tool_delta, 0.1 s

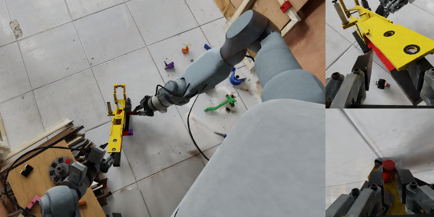R -126 1148 367, -66 75 -6, 9 0 -100, 16. L -192 986 179, 33 67 66, 89 0 -45, 40. Camera 1181, 0 95 32, 100 0 0

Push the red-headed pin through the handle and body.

R502502501498501499484 L485508502502503500499
